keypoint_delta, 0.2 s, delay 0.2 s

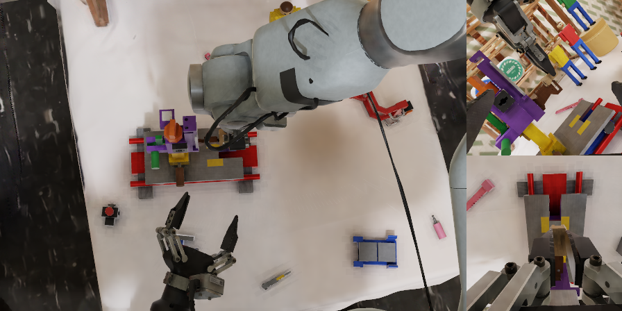R -3 1200 330, -5 100 2, 6 2 -100, 14. L -32 1191 218, 34 -4 94, 73 65 -24, 100. Camera 1359, 0 97 24, 100 0 0

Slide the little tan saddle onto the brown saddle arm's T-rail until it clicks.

R498501499502501487500500515 L500500500503503499497497501
